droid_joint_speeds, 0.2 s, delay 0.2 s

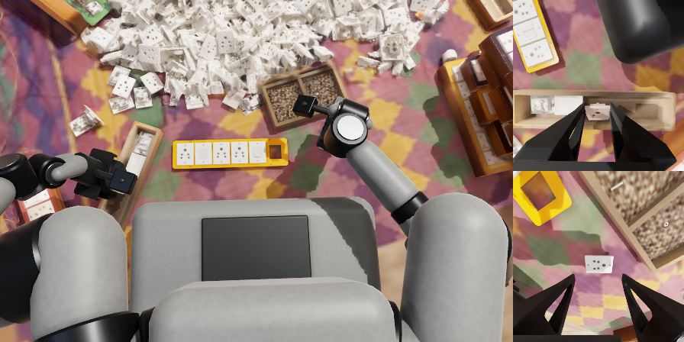R joints 7 38 -30 -119 -63 61 -82, 351 -195 61, -2 -1 -100, 90 -43 -1, 74. L joints 10 78 -23 -104 -16 -24 -53, 248 289 54, -15 -42 -90, -94 35 -1, 36. Camera 86 21 939, 21 -4 -98, -3 -100 3

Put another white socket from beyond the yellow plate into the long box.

[0.00, 0.00, 0.00, 0.00, 0.00, 0.00, 0.00, 0.17, 0.00, -0.01, 0.01, 0.00, 0.00, 0.00, -0.02, 1.00]
